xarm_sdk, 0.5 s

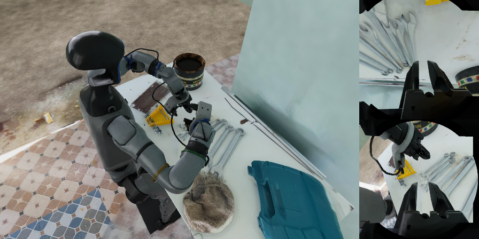R 243 -106 116, 20 74 -64, 75 -54 -38, 23. L 313 1 48, 31 -13 -94, 11 99 -10, 18. Camera -66 -517 783, 34 53 -78, 84 -54 0
right.set_servo_cartesian([243.1, -106.3, 116.2, -149.4, -41.5, 32.9])
right.set_gripper_position(241)
left.set_servo_cartesian([312.8, 1.5, 47.6, -173.9, 19.0, 175.6])
left.set_gripper_position(182)

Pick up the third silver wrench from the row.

right.set_servo_cartesian([248.4, -120.8, 123.0, -146.6, -42.6, 25.3])
right.set_gripper_position(244)
left.set_servo_cartesian([332.6, -19.6, 48.1, -178.6, 21.5, 175.1])
left.set_gripper_position(187)
